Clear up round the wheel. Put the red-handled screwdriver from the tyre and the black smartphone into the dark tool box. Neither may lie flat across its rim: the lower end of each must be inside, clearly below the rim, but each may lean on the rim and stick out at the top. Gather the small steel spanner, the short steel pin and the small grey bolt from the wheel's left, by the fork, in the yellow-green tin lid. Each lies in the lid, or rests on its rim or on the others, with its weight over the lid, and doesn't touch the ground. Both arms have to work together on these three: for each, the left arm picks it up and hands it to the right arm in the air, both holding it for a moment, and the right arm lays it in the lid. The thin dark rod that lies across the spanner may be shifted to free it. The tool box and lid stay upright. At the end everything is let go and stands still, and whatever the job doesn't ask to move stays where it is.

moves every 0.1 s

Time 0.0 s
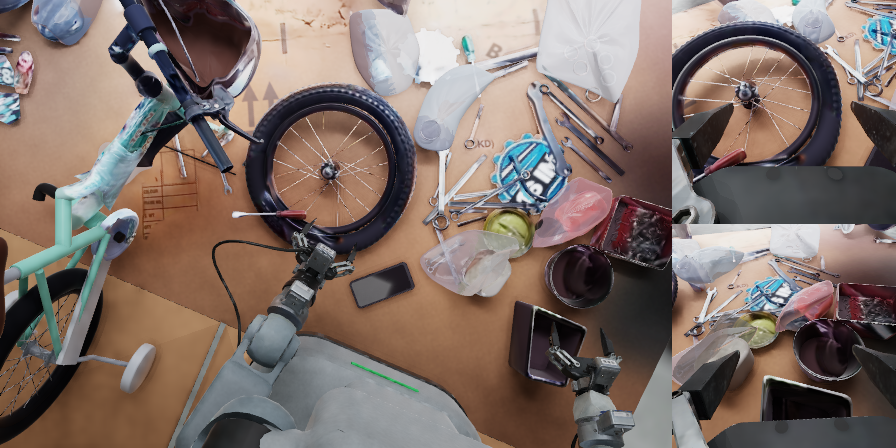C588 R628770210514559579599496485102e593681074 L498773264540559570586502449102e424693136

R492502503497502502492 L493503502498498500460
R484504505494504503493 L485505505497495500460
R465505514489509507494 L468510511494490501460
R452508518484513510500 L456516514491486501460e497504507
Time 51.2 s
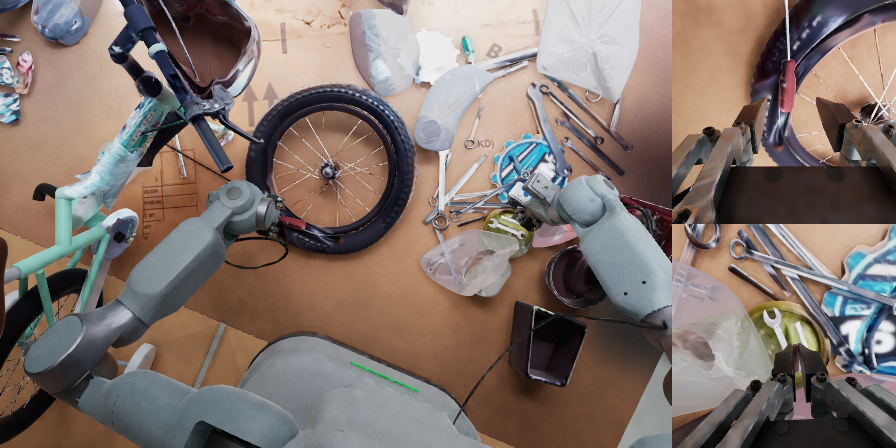C588 R610808267495600497559505580007e630677201 L464798263513599498521499598046e399689203

R505510495500495493494e495494510 L498503499e510518488
R504504499500497496494
hold
hold
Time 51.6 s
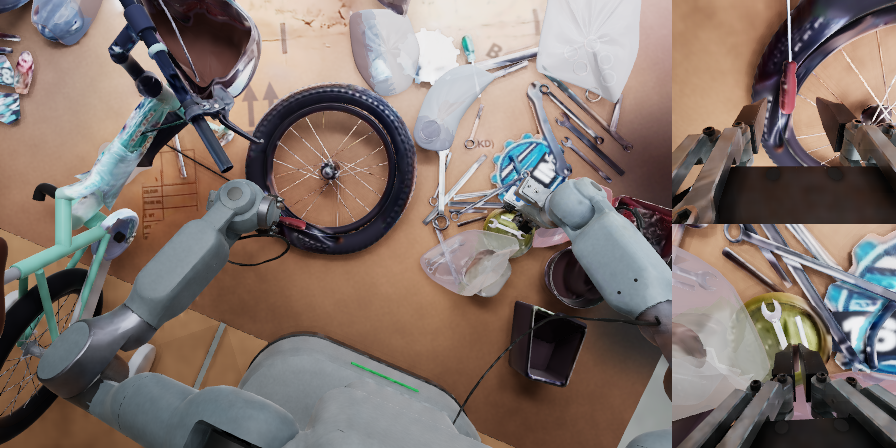C588 R612810266500600497557502582007e629675203 L464798263512599498521500598046e401693200

R500498501
R500499501
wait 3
R500506500 L500506500
R501512499 L500512500
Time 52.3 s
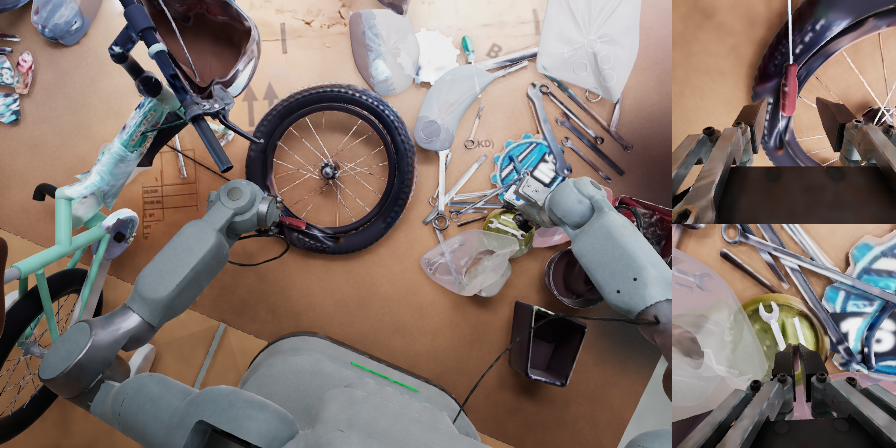C588 R611811267500600497556502583007e628676204 L464800263512599498521500598046e402694200

R501519497 L501518500
R502522496499501500494 L501522500500501500500e513518493
R502522497 L501523499e514519492
R502520498 L502522499
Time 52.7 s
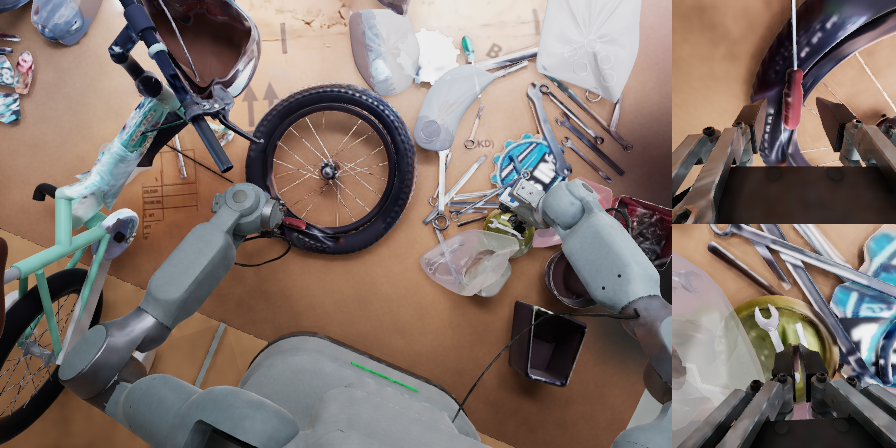C588 R611819266500600497557503582007e624681205 L464808263512599497522500598046e406699198

R503516498 L500519502
R502512498 L501517500
R502508499 L501513500
R501506499 L502510500
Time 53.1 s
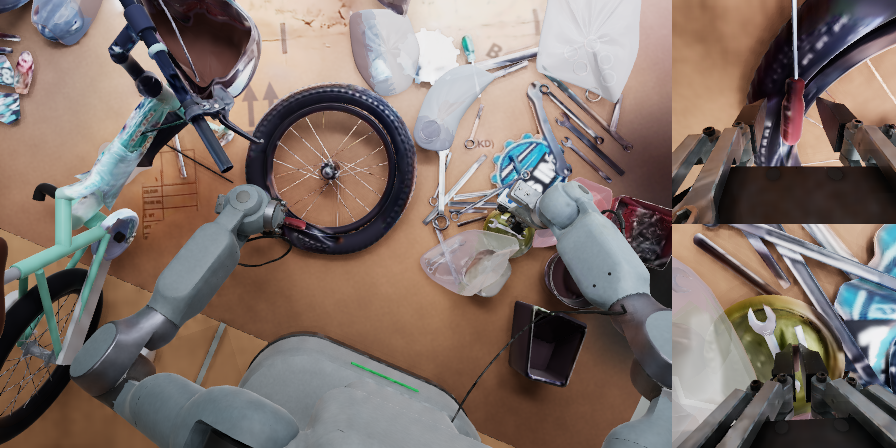C588 R612823266500600497557503582007e621684205 L465814263512599497521500598046e409702198

R501503499500500500514 L502507500
R501501498500500500509e499496504 L502504500
R500501498500500500506e499496504 L501502501500501499460
L501500502500501499460e503504498
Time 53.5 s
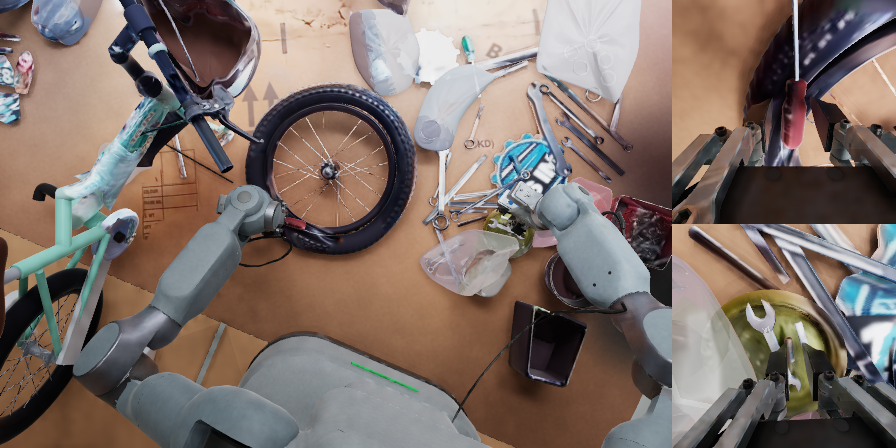C588 R613823266500600497558503582015e621683206 L465816263513599497522500598035e409703198

R498500501 L500500501500500500466e503504498
R498500500 L501500501500499500480
L500500500500500500480
L500500500500500500480
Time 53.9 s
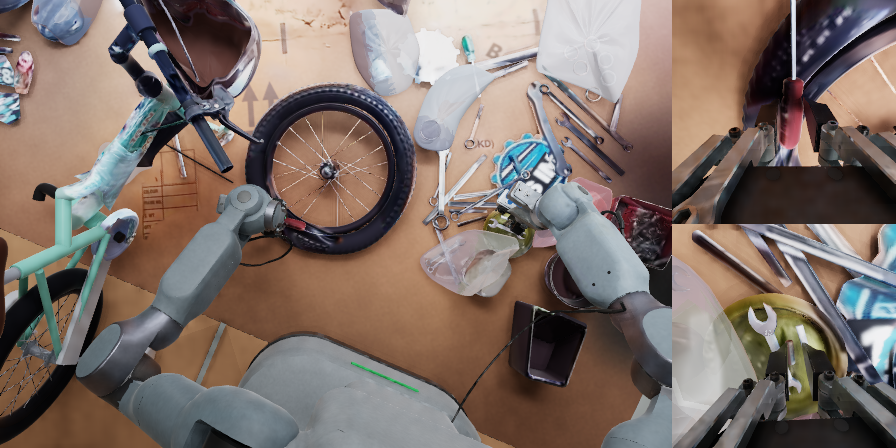C588 R612823266500600497557503582015e621683206 L465816263513599497522500598022e410704197

hold
hold
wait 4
R500493500 L506495499500501499490
R500486500501500501500 L511490497499502497490
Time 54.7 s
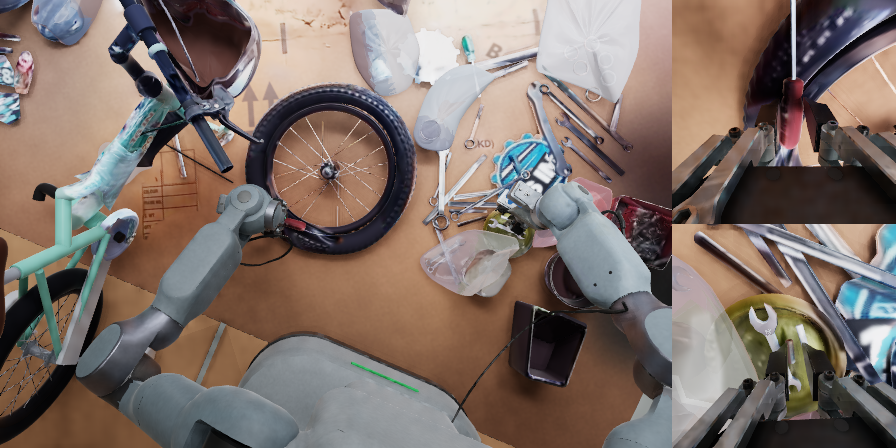C588 R612822266500600497557502582015e623681206 L466815262514599496522501597022e410704197

R497470499502499503500 L524481493498503494490
R494459497503499504500 L533474491497505492490
R481448497504498506535 L547469490497506490490
R469443493505497507535 L554466492498507490490
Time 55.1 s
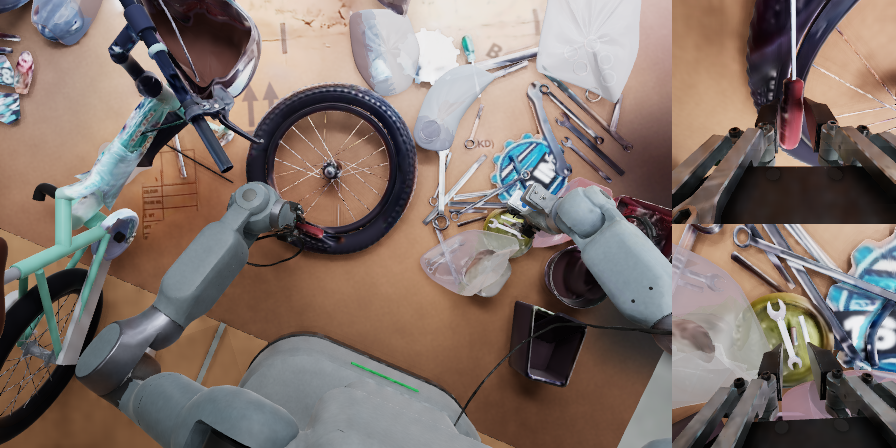C588 R610805265495600502556502583033e634671199 L480805258524597490528503596022e411704198

R457446489505496508525 L561468492498507490490
R450451486505496508508 L563472491497506490490e520517509
R443459483506496508500 L565476491497505491490e525520511
R441464482506496508500e512483486 L566478493498505492490
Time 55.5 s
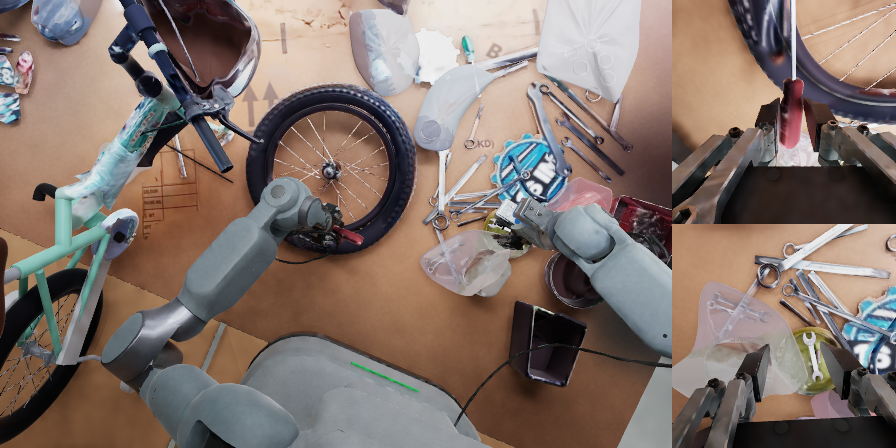C588 R591787260485598510553500585050e643663190 L505794254535592484536503593022e419711202

R439467479505496508500e509485491 L566479493498505492490
R442467479505496507500 L566480494498505492490
R445469479505497507500 L562481494498505492490
R445470481505497507500 L559483494498504493490e528510521
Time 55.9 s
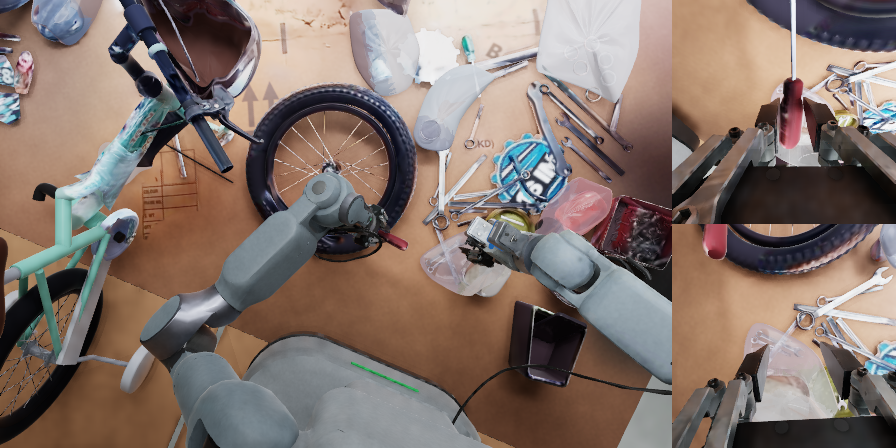C588 R569775254475595517550498586050e646660187 L531786251543588479542501591022e431717209

R454476483504497506500e501491502 L548487495498503495490e522506520
R464480486503497505500 L539489496499504496490
R477487490502498503500 L526493497499502497490
R483491493 L517495497499501498490
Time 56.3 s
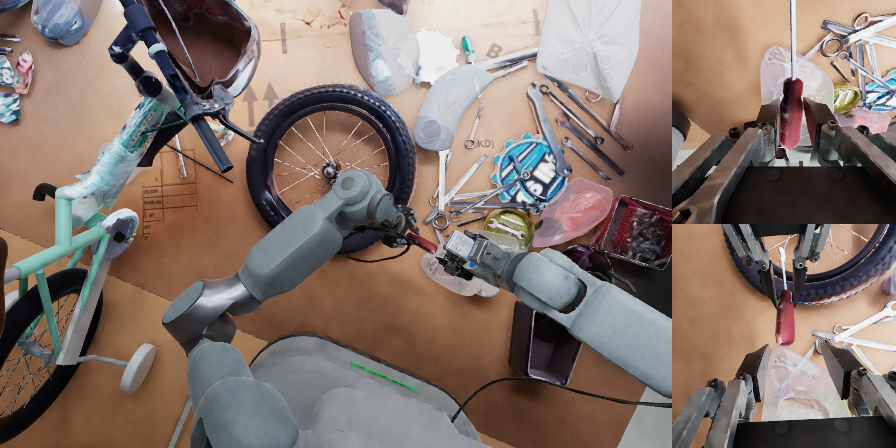C588 R556768250469593520548498588050e646658188 L544782250547585476545501589022e439719214

R492496496e498489507 L507498498
R496498498e499488507 L504499499e499498505
Le497497504
hold
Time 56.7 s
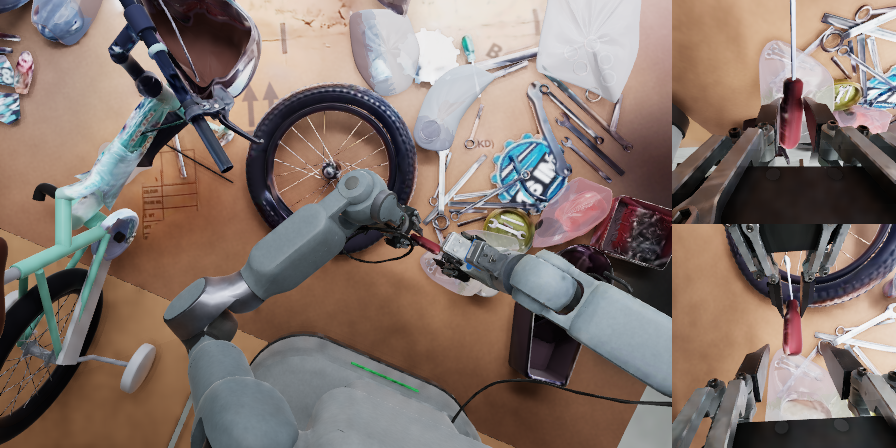C588 R555768249469593520548498588050e645655189 L546782249548584475545501589022e439719215

hold
hold
R498505500501500501500
R497510501
R497517501e493498514
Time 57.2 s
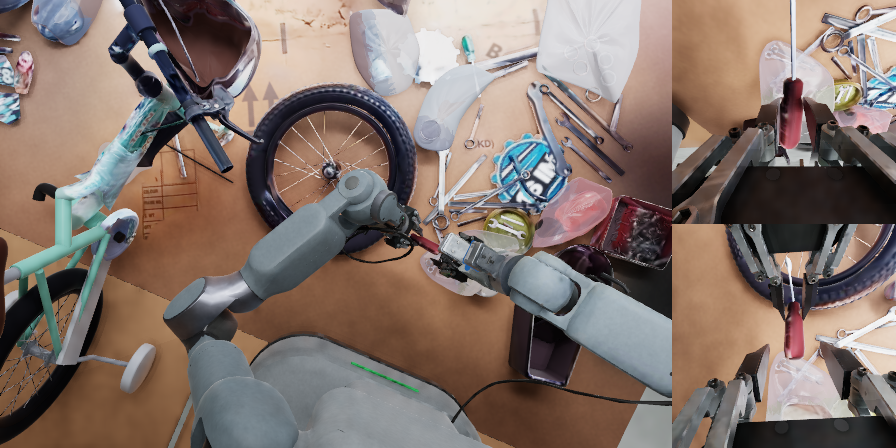C588 R553770249467592520548498588050e645656190 L546782249547584475545501589022e439719215

R496519503e490496519
R498518504501500498500
R499517504
R497514502e491496515
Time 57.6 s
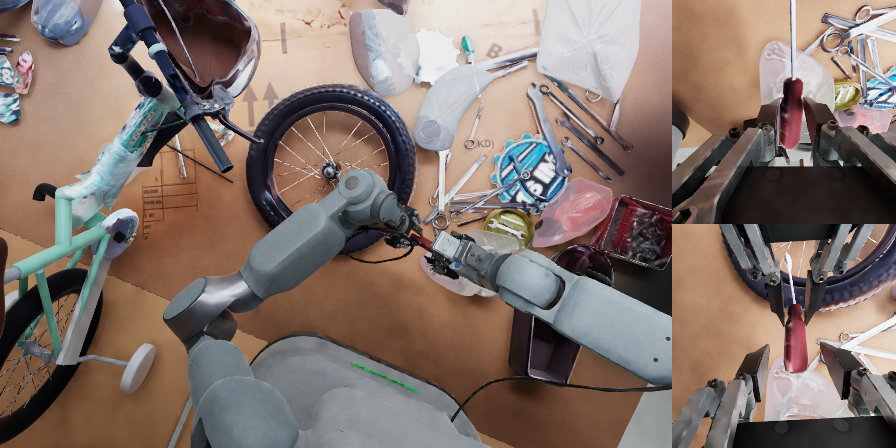C588 R551776250468592521548497588050e641656196 L546782249547584475545501589022e439719215

R499512502e491490516
R502507503
R503505502
R501502502500501500460e496493506
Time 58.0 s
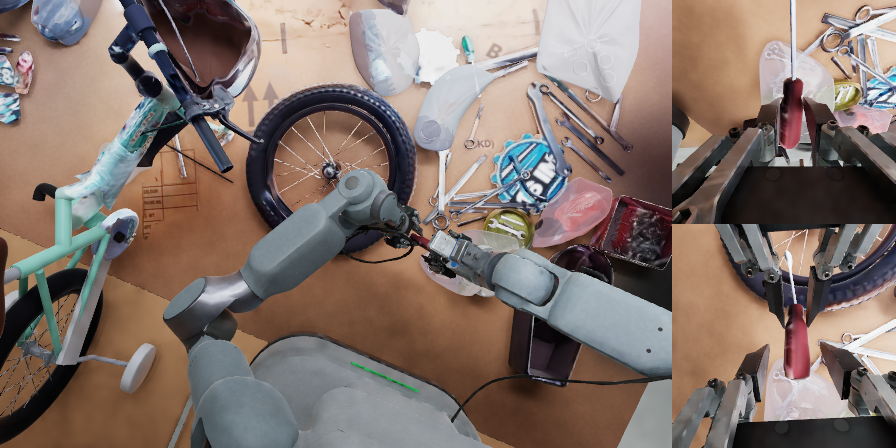C588 R551778251468592521548497588045e639654200 L546782249547584475545501589022e439719215

R501501501500501500460e497493506
R502501502501500499461
R501501500500500500478
R501501500500500500478
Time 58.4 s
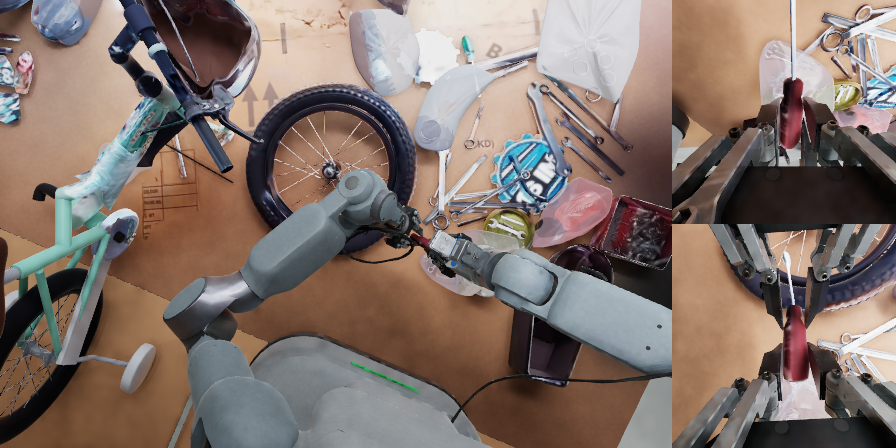C588 R551779251468592522549496587024e638653201 L546782249548584475545501589022e439719215

R501501499500500500477
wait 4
L499500500500500500526
L500500500500500500526
L500500500500500500522
R498498502 L500500499500500500507
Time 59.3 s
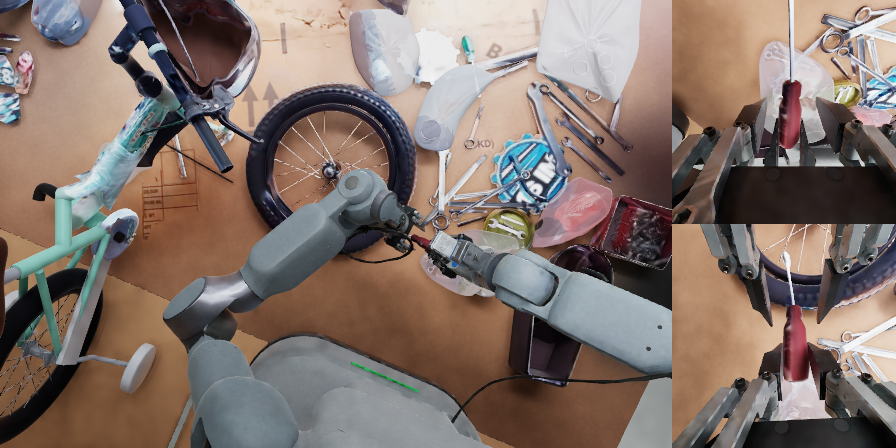C588 R551779251469592521549496587024e639653201 L546782250547585475545501589046e439719215

R498498501
R499499501
hold
L497494501
L494489503
Re495489509 L486478507
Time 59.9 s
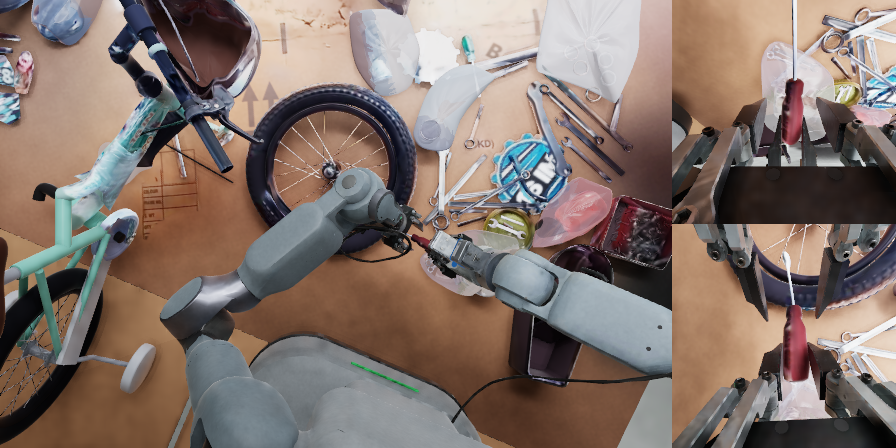C588 R551779251469592522549496587024e639653201 L544780250547585475545501589046e438719216

Re493486511 L481470509
R508498497 L470470507
R513497491 L461474501
R524494480 L461485496e465482490
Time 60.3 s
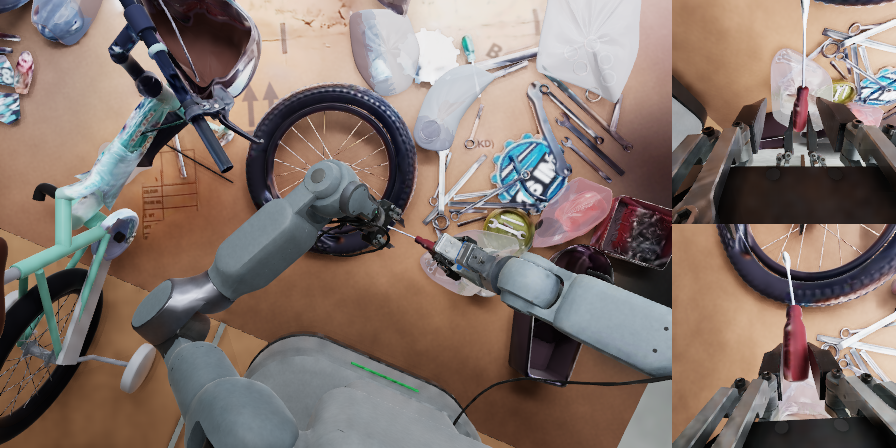C588 R555778249469592522548496587024e640648199 L531769251547584475545501589046e427713215

R532491473 L468492494e471484488
R542488464e523472462 L478497494
R545485460e524471453 L485498497
R549485457498500499490 L494498499
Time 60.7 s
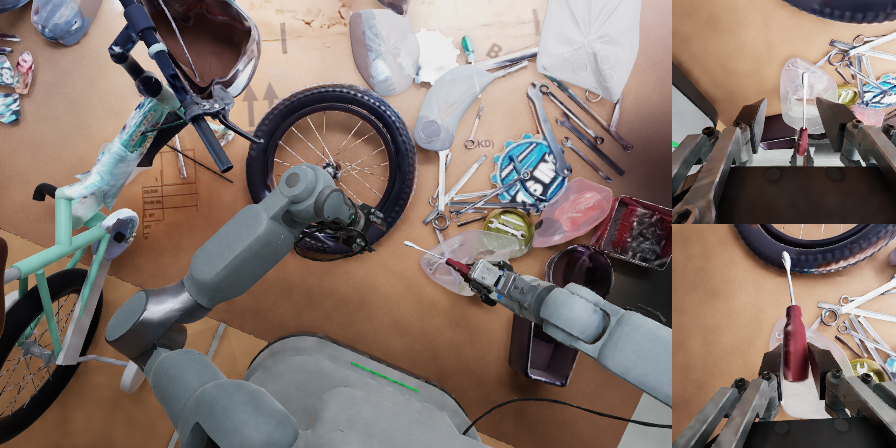C588 R573773235469593521548495588024e649639182 L522767249547585475545501589046e419709212

R548486457498500498490 L498499500
R547486459498499497490
R547486458497499496490e510482438
R548486460496498494490e506485438
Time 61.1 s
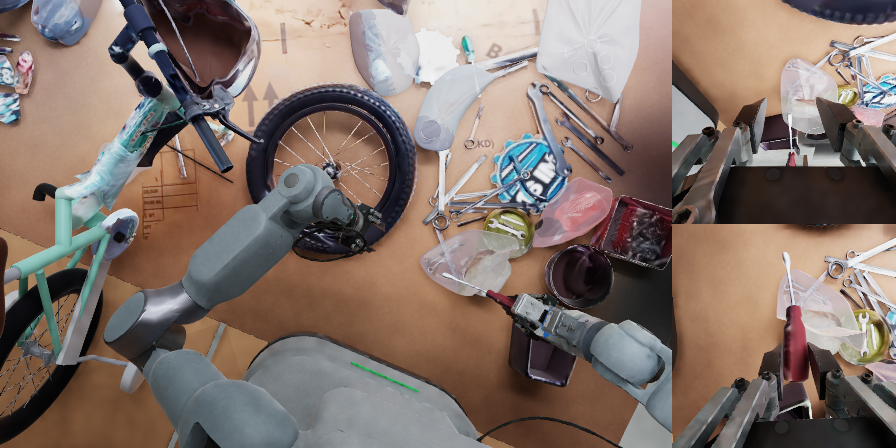C588 R594768218475595517545495589024e655631159 L522767249547585475545501589046e419708211

R548487460496498492490
R547487461496498491490
R546488459495497490490
R546489460494496488490
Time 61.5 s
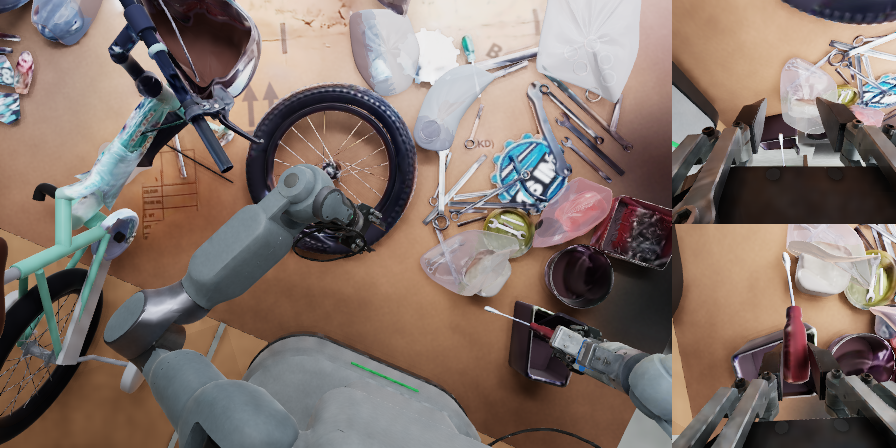C588 R616763202491599510539495592024e654627137 L522767249547585475545501589046e419708211

R546489460493496487490
R544489462494496488490e490487470
R542490463494496488490e490462497
R535491468495497490490
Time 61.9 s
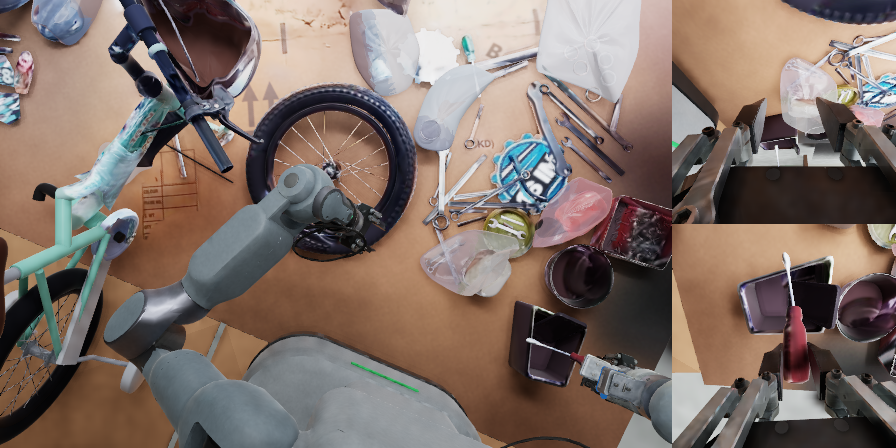C588 R635759188510599502533495594024e651619129 L522767249547585475545501589046e419708211

R530493472493497491490
R516498480494498495490
R502500490e494481525
R499500496e495484521
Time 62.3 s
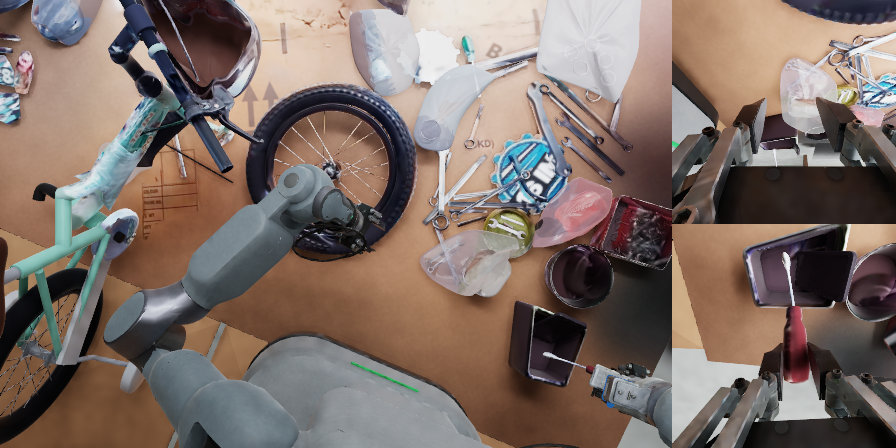C588 R641758183517599497530498595024e648606142 L522767249547585475545501589046e419708211

R500499496
R498500496
R498499497
R499500498
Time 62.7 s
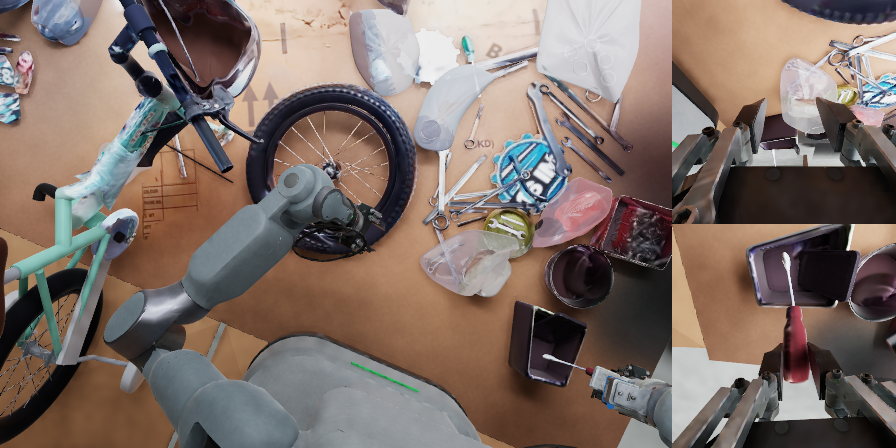C588 R640758182516599496530499595024e648605144 L522767249547585475545501589046e419708211

hold
hold
hold
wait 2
R501509500
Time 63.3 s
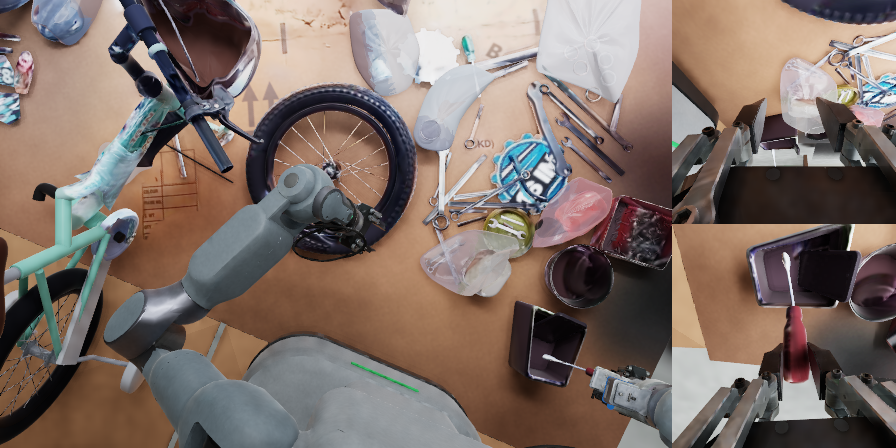C588 R640758182516599496530499595024e648605144 L522767249547585475545501589046e419708211

R502518499
R502529497501500500490
R503535497
R503538496500500499490e511532513
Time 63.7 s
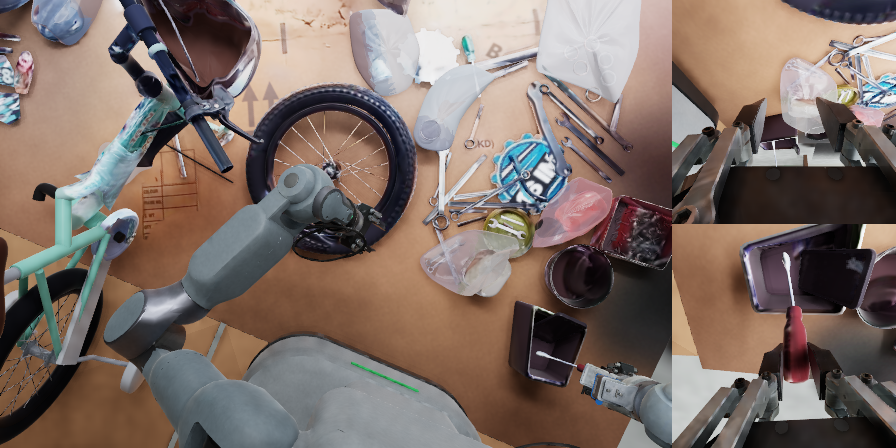C588 R641770181516599498530497595024e652616146 L522767249547585475545501589046e419708211

R504538498e509531516
R502536497
R503533497501500499490
R503527497
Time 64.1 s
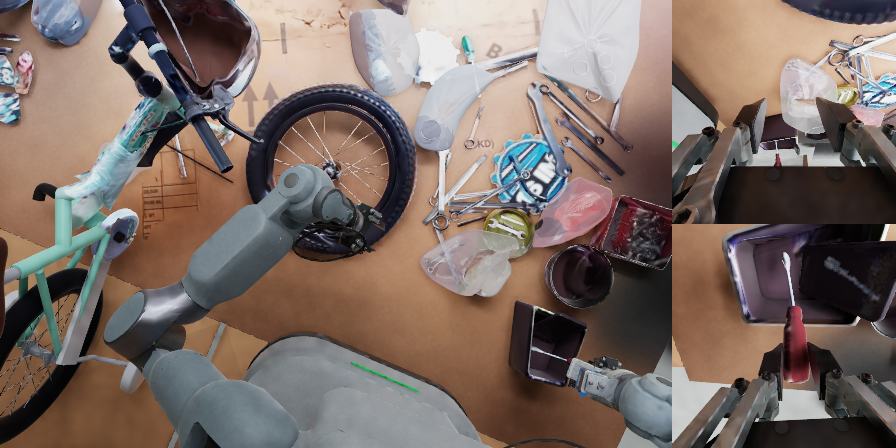C588 R641783181517599499529496596024e655627152 L522767249547585475545501589046e419708211

R502522497
R501517499e501511517
R501515500e500508518
R501510500
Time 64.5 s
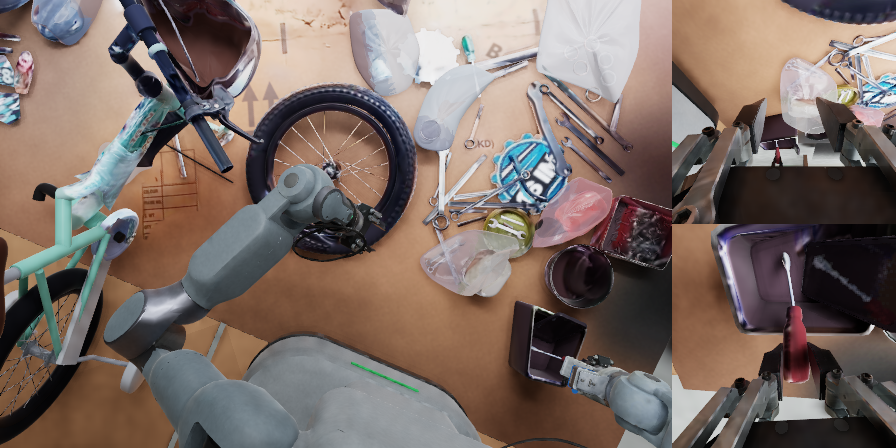C588 R642790180518598499529496595024e655631158 L522767249547585475545501589046e419708211

R501507499
R501503500500500500520
R500501500500500500520
R500501500500500500516
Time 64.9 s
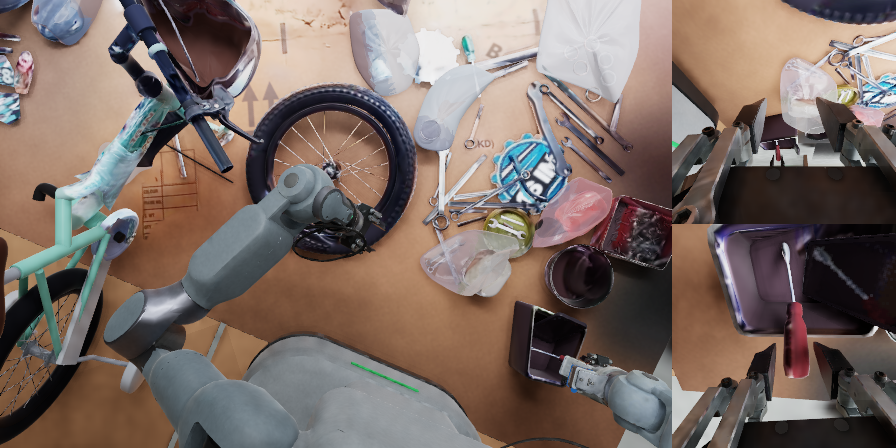C588 R642791180518598499529496596039e655632158 L522767249547585475545501589046e419708211

R500501500500500500505
hold
hold
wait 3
R500493500
